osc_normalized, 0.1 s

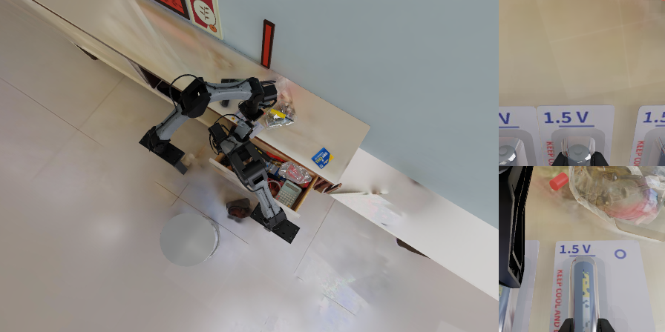R 295 14 455, 85 -19 -49, -22 -98 1, 11. L 344 46 459, -12 2 -99, -22 -98 1, 11. Camera -124 -261 1690, 21 14 -97, 55 -83 0

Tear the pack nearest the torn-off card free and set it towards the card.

[-0.017, -0.050, 0.018, 0.000, 0.000, 0.000, 1.00, 0.000, 0.000, 0.000, 0.000, 0.000, 0.000, 1.00]
